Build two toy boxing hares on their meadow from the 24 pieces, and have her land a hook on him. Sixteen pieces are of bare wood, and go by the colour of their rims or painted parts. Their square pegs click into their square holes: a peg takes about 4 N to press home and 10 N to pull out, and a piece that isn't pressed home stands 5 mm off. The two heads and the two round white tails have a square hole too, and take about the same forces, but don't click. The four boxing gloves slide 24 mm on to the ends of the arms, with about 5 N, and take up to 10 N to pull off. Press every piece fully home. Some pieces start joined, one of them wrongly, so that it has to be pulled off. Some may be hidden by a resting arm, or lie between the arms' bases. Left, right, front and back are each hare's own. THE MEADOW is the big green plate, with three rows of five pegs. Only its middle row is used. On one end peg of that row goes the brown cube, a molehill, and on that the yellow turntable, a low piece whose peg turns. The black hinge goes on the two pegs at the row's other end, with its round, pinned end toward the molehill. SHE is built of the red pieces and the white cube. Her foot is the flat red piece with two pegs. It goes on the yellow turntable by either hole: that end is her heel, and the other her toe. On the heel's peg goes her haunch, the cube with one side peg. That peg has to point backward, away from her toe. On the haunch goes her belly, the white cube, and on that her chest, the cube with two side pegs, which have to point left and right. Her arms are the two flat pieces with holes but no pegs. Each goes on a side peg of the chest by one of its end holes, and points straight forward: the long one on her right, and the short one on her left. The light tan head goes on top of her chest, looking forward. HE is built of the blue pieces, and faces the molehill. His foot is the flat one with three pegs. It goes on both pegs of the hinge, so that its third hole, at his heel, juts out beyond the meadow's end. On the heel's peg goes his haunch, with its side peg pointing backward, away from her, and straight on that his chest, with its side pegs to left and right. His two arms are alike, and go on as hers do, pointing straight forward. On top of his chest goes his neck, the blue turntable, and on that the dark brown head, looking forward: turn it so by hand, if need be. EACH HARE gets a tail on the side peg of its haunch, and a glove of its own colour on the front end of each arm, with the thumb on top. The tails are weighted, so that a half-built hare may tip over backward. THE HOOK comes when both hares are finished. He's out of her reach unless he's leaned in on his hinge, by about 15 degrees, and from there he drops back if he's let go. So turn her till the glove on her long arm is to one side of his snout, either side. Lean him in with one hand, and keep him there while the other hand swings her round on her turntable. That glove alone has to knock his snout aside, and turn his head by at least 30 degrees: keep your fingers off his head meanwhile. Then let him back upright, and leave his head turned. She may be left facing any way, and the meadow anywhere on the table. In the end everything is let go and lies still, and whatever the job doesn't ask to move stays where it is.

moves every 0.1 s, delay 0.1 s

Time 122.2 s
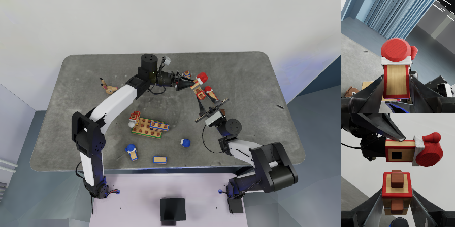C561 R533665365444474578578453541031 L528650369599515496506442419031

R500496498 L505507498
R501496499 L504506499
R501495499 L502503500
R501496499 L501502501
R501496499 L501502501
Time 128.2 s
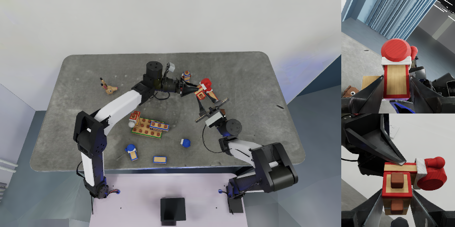C561 R533663364443473578578452540031 L532656367599515498507442419030

hold
L500499500500500500514
R500500500 L500500500500500500511
L501501499500500500508
L502502498
L503503497
L504503496
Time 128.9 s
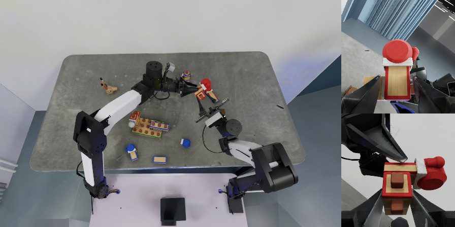C561 R533664364443473578578451540031 L532656367599515499507442419040

L504503496500501500460
L503503497500501500460
L502503498499501500470
L502503498499501500471
L502503498500501500471
L502503498
L502502498
L502502498
L501502498
L501502498
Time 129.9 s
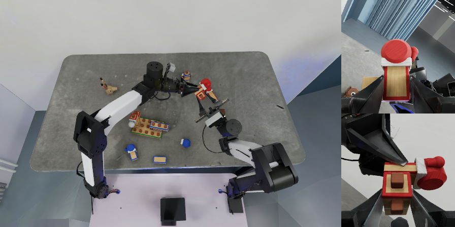C561 R533664364443473578578452540031 L533656367599515499507443418030

L501502498
L501502498
L501502498
L501502498
L501501498
L501501498
L501501498
L501501498
L501501498
L501501498
R500500500500500500523 L501501499
R500501500500500500523 L501501498
R500501500500500500519
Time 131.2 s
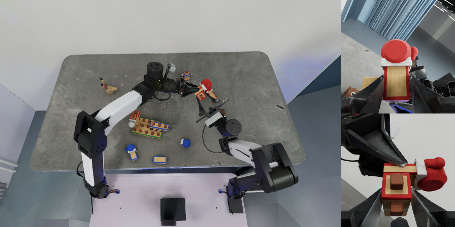C561 R533664364443473577578452541042 L533657366599515498507443418030

R503500501 L495497504
R508502495 L495498504
R513505488 L496498504
R515507481 L497497504
R514511477 L499496504
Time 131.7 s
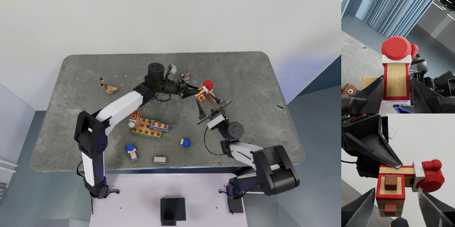C561 R536664361444472578579452539053 L533658366599515496506442419030

R514513477498498499500 L490496507496494495490
R515514478497498499500 L480497510491491490490
R512516496490500497500 L474495510488490487490
R510518513483502495500 L472492508488490486490
R508521522477503494500 L473491505488491486490
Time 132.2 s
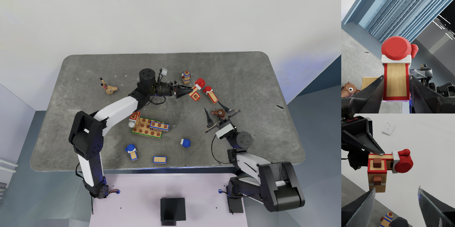C561 R544667355446476581579453539053 L525660368600506505508431428030

R507523521475503493500 L472491505488490486490
R507523518475503493500 L471492505487490486490
R509523515475504493500 L471492505487490486490
R509525513476504494500 L471492506487490485490
R509526512476504494500 L470492506487490485490
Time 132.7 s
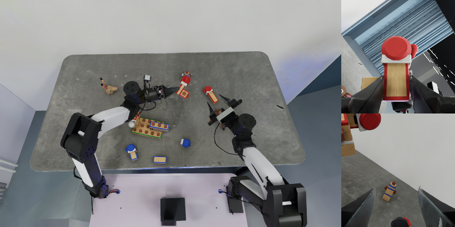C561 R548672365452509587579461548053 L512659370597489521502416446030

R509528513477504494500 L470493505487491485490
R509528513477504494500 L470493505488491486490
R509530513477504494500 L472493505489491487490
R509530514478503494500 L474493505489491487490
R508530514478503494500 L477494504491492489490
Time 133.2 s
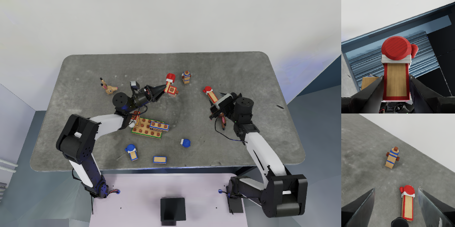C561 R553682373462543582580471552053 L498659372589476538490407465030

R508529513478503494500 L480495503492494490490
R508529513478503495500 L483495503494495492490
R508529512478503495500 L486496503495495493490
R508528512478503495500 L488496502496495494490
R508528512478504495500 L489496502496496495490
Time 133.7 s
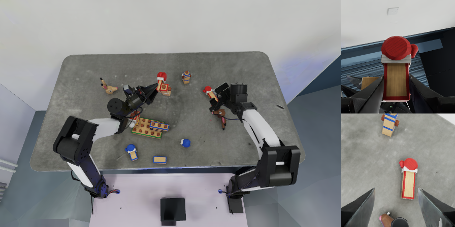C561 R558693382473570566582481554053 L490659373583471548481405475030

R508528513478504495500 L489496502496496495490
R508527513478504495500 L489497502497496495490
R507525511478503496500 L489497502497497495490
R506525509479503497500 L489496501497497495490
R506524506480503497500 L493496500499497497490
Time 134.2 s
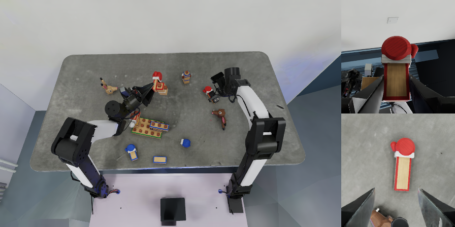C561 R562703392485589542585490552053 L486659374579469554476405481030

R505523503482503497500 L497496500
R504520501485503498500 L498497500
R502515498488502499500 L499497500
R502513497490501500500 L499497500
R501512496491501500500 L499497500
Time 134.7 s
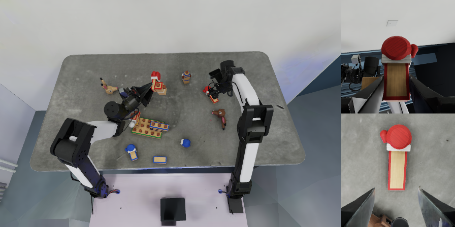C561 R565710396492597524587495549053 L485659374577469555475405482030

R501513496491501500500 L499497500
R501513496491501500500 L499498500
R501513496492501500500
R501512496492501499500
R500510495493500500500
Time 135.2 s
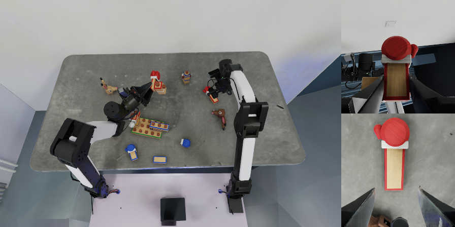C561 R566714397495599515588497548053 L485658374577468556474405481030

R499508494494500501500
R498506494496499502500
R498505495497499502500
R497505496497499502500
R497505496497499502500
R497505495497499502500
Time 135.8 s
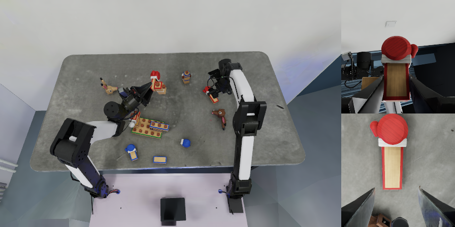C561 R567715397496599512588498547053 L485658374577468556474405481030

R497504496
R498503498
R499502498
hold
hold
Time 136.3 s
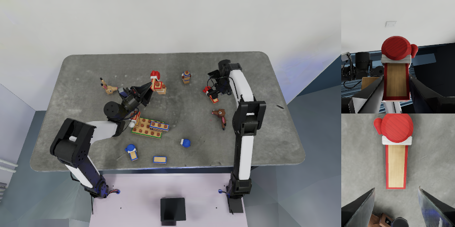C561 R566716396494599510588500548053 L485658374577468556475405481030

hold
R500511501
R499523503
R499525505
R498522505
R498515504
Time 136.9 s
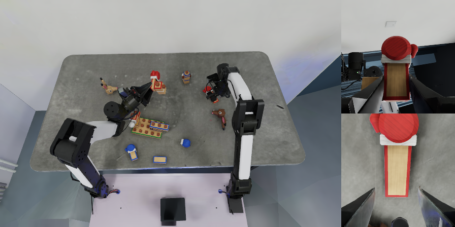C561 R566724396494599509588501548053 L484658374577468556475405481030

R498511504
R499506503501501500491
R499503502501501500491
R499501501501500500460
R499500501500500500460
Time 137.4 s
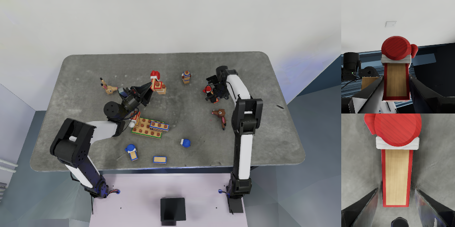C561 R566728396494599509588501548038 L484658374577468556475405481030

R499498501501500500469
R499498501501500500470
R499499502501500499470
R499498501
R499488501
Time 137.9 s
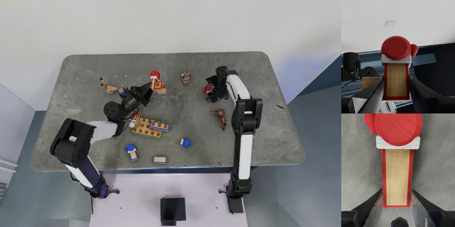C561 R566728396494599509588500548031 L484658374577468556475405481030

R500477501
R497463498500501502490
R494456495499501504490
R481457488498503512490
R471461482497504519490
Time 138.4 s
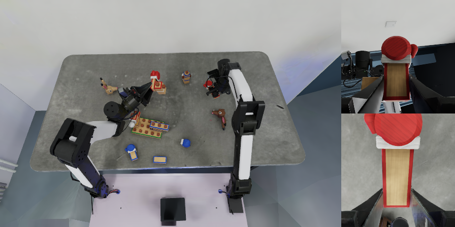C561 R564714397491599510588503547031 L484658374577468556475405481030

R465463480497505522490
R464463481497505522490
R464464480497505523490
R464466480497505523490
R465465481497505523490
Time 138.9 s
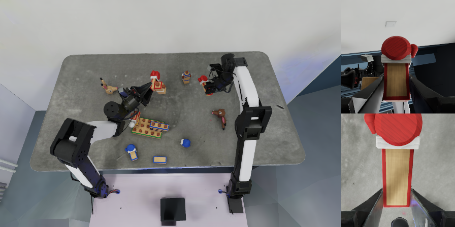C561 R549696388460591509586534539031 L484658374577468556475405481030

R465463483498505523490
R465463484498505523490
R464463485499505523490
R464462485499505523490
R465461486499505523490
